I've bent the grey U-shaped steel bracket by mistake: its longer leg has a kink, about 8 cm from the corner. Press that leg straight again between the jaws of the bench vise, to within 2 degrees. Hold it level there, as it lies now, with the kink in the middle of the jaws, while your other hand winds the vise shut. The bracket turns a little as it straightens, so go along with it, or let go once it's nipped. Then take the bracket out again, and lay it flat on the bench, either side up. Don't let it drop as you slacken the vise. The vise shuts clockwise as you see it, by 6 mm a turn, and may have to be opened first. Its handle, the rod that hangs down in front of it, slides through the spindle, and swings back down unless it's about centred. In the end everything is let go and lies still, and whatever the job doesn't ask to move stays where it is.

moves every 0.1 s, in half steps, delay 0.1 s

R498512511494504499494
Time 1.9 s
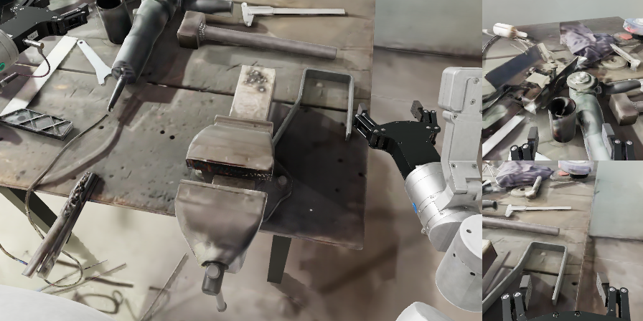C559 R552618344494529596600502506071e518643226 L427612396535525591594499465071e384641275

R496526521490508500494
R485544541482514501484
R482562556474522501487
R475564563474522501479
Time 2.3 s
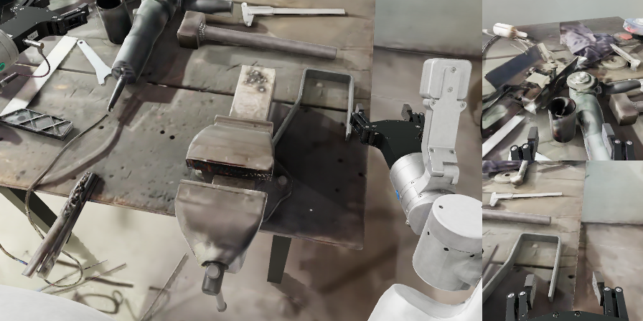C559 R552626349503539592600502496059e517643230 L427612396535525591594499465071e384641275

R473560564474520501486
R477546551480514502486
R481528542488510502492
R494516521494506501495
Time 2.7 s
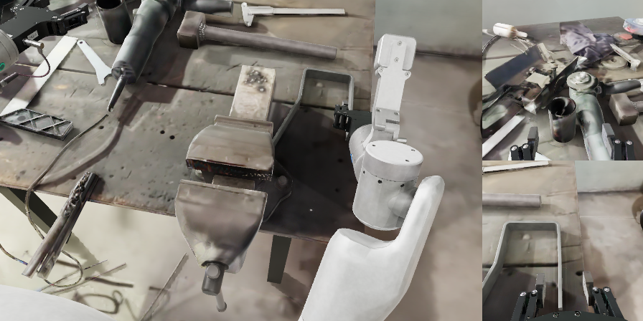C559 R549639360516555582598499481038e512643242 L427612396535525591594499465071e384641275

R492504510
hold
hold
R502512512 L503496495504508509500
R502524522 L506492491508516519500
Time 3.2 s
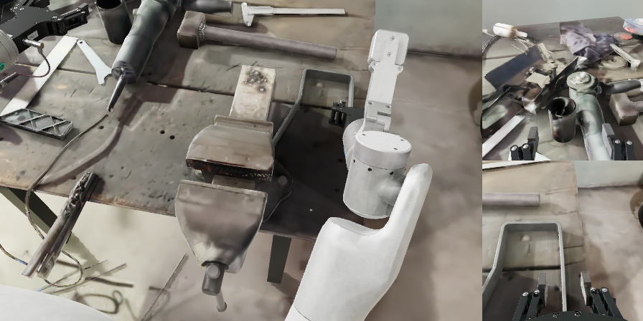C559 R548639362516555582598500481037e511643245 L427612396535525590593500464071e382640275

R503534526 L509484484515528536500
R503538528 L514478477519540547500
R502538522 L514474475522544555500
R501534514e508500497 L512474477523546557500
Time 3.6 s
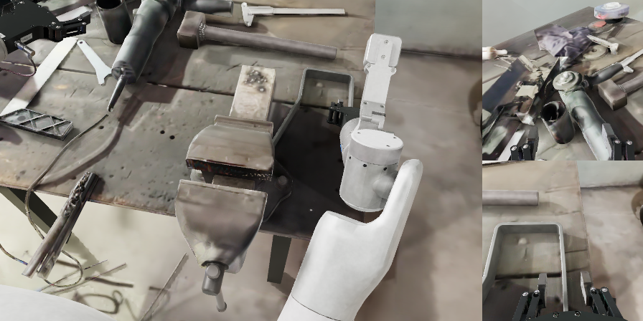C559 R548647367516555582598499481037e510643246 L430608391551528582575532442071e362630280

R501530508e513500492 L512476477523546557500
R505532503 L508476478523544557500
R502522502498498500463 L512476475522546555500
R500512500498498500463 L512474477524546555500
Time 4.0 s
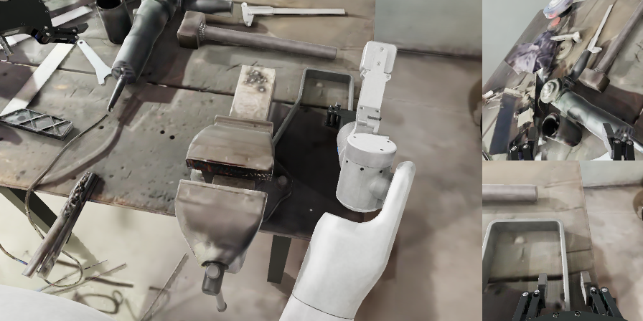C559 R548651369515556582598500481025e510643246 L434604385564539566533564431071e346612288

R502504498500500500475 L513476479524544555491
R502502498500500500495 L514478477522546555491
Re517500493 L514478477522546555485
Re519500492 L513478479524546555490
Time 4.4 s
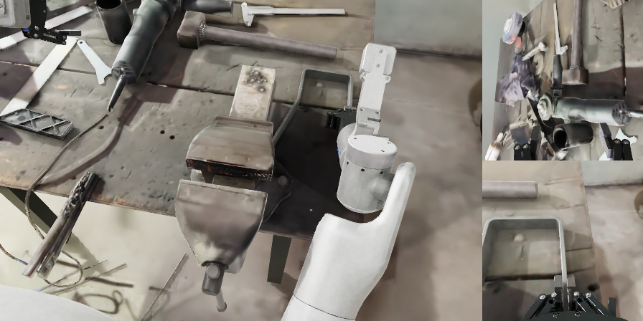C559 R549652369515555582598501481005e511643245 L437601380565556551481577439061e343599297

L516478479524546553485
L518480478524546553489e521440549
L518480478524546553485e523432547
L513480479521544551490
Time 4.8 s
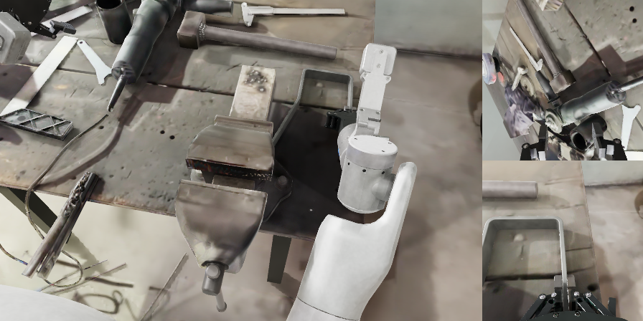C559 R549652369515555582598500482005e513643245 L440600375557571542440571462048e347590305

L514482485517532538490
Re519498492 L511486492513522526494
Re517498495 L503492495506512513500
L500494500
